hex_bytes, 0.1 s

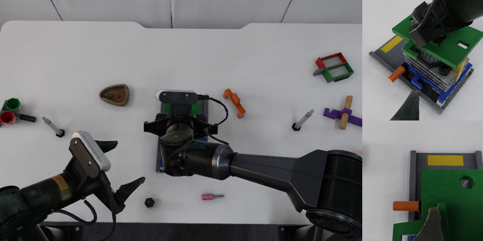R 1 672 285, 2 78 63, 100 0 -4, 62. L -117 599 152, 64 58 50, 63 -3 -78, 93. Camera 858, 0 92 38, 100 0 0

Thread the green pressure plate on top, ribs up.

7F87FD8047E081F814CB98008008008008008000F4
